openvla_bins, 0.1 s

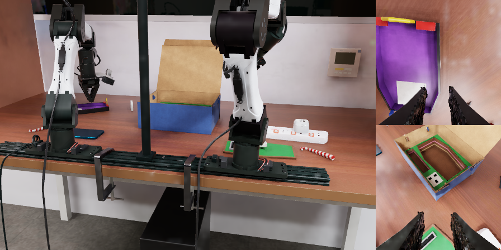R 131 -155 973, -47 46 75, 78 -19 60, 29. L -394 -109 1314, 0 94 34, 48 29 -83, 24. Camera 367, 1 -95 -31

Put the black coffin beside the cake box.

128 128 128 128 128 128 83 128 130 129 129 127 128 70
